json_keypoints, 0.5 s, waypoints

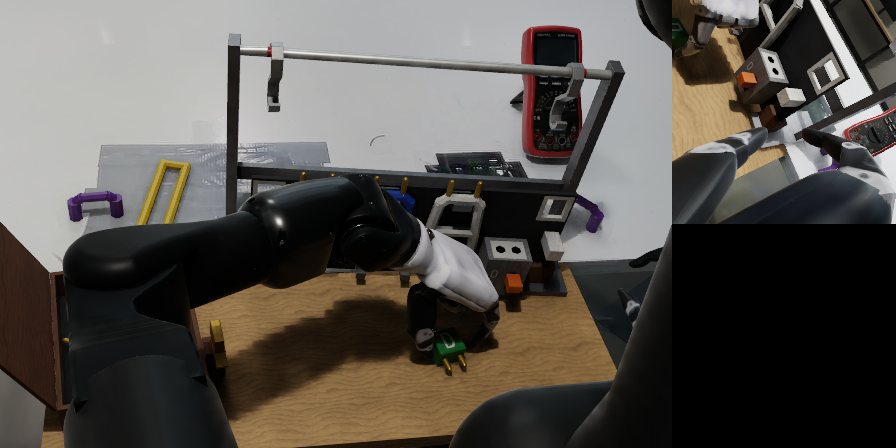R 393 -241 116, 76 55 -36, 61 -40 68, 25, tips -6 88 168, -6 138 177, -16 96 119, -34 97 119, -51 98 109. L 393 -71 17, -14 -3 -99, 19 -98 1, 46, tips -14 86 171, -15 154 177, 1 103 122, 22 107 121, 38 110 118. Camera -115 202 719, 70 -17 -70, -14 -98 10
{"right": {"points": [302.8, -306.5, 159.6, 379.6, -231.8, 101.1, 407.3, -249.9, 131.7], "thumb": [-5.5, 88.5, 168.4], "index": [-5.8, 137.9, 176.8], "middle": [-16.3, 96.5, 119.1], "ring": [-33.9, 97.2, 118.7], "little": [-50.7, 97.6, 108.6]}, "left": {"points": [409.9, -67.2, 135.7, 399.1, -103.7, 17.2, 386.3, -38.7, 16.9], "thumb": [-14.4, 86.5, 171.1], "index": [-15.4, 154.1, 177.4], "middle": [1.1, 103.3, 121.7], "ring": [21.8, 106.7, 120.8], "little": [37.6, 109.6, 117.6]}}

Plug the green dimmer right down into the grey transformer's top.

{"right": {"points": [302.8, -306.6, 159.6, 378.5, -231.1, 99.9, 408.5, -250.8, 133.1], "thumb": [-5.5, 88.6, 168.4], "index": [-5.8, 137.7, 176.7]}, "left": {"points": [411.7, -64.2, 132.2, 403.6, -102.0, 12.9, 388.5, -30.9, 13.6], "thumb": [-14.4, 86.6, 171.1], "index": [-15.4, 154.0, 177.4]}}
